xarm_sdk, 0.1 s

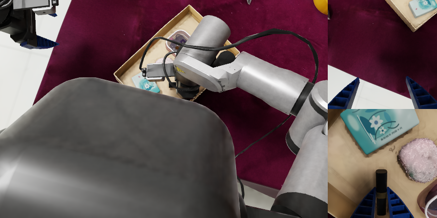R 320 -49 24, -3 10 -99, 97 24 -1, 16. L 344 295 162, 16 -42 -89, -93 -36 0, 72. Camera 90 -53 949, 16 4 -99, 25 -97 0
right.set_servo_cartesian([320.5, -49.2, 23.7, -179.6, -6.0, 103.6])
right.set_gripper_position(132)
left.set_servo_cartesian([343.9, 294.7, 162.4, 179.8, -26.9, -68.8])
left.set_gripper_position(599)

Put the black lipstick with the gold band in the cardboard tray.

right.set_servo_cartesian([322.2, -48.2, 26.4, -180.1, -5.9, 103.6])
right.set_gripper_position(331)
left.set_servo_cartesian([343.8, 294.6, 162.5, 179.8, -26.8, -68.8])
left.set_gripper_position(612)
